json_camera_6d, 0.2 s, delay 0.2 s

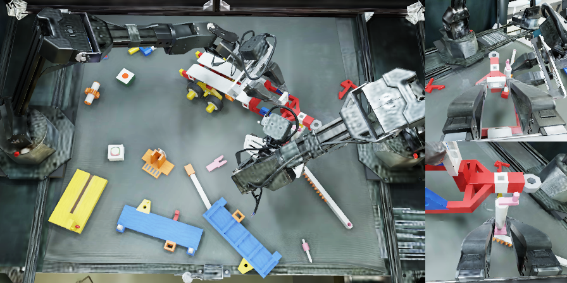R 197 -5 974, 61 -41 68, 78 44 -44, 14. L 159 -105 932, 77 64 5, -60 74 -30, 28. Camera 993, 0 -35 -93
{"right": {"position": [0.197, -0.005, 0.974], "rotation": [0.118, -0.799, -0.589, 0.785, 0.439, -0.438], "gripper": 0.014}, "left": {"position": [0.159, -0.105, 0.932], "rotation": [0.233, -0.203, -0.951, -0.597, 0.742, -0.305], "gripper": 0.028}}

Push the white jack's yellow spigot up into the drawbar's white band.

{"right": {"position": [0.198, -0.007, 0.971], "rotation": [0.109, -0.796, -0.595, 0.782, 0.438, -0.443], "gripper": 0.000}, "left": {"position": [0.159, -0.105, 0.932], "rotation": [0.232, -0.203, -0.951, -0.597, 0.742, -0.305], "gripper": 0.000}}
